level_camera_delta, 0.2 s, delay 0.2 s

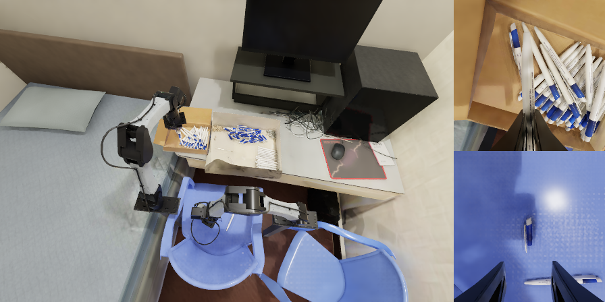R -65 1132 191, -7 100 6, 48 -2 88, 43. L -239 824 590, -2 99 13, 96 -1 27, 9. Camera 1210, 2 87 48, 100 -2 0

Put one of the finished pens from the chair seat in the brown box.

R499520501499498499499 L486498514503494503491
